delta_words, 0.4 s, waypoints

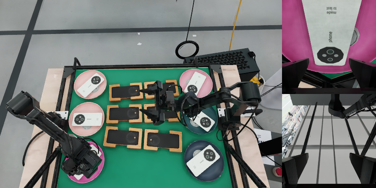R -9 685 292, -91 -41 -2, 1 1 -100, 80. L -319 942 59, -28 91 -32, 77 2 -63, 80. Camera 989, -2 91 42, 100 2 0

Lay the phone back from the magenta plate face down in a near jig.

R right 0 tipaway 0 L left 2 down 32 near 3 tipaway 0
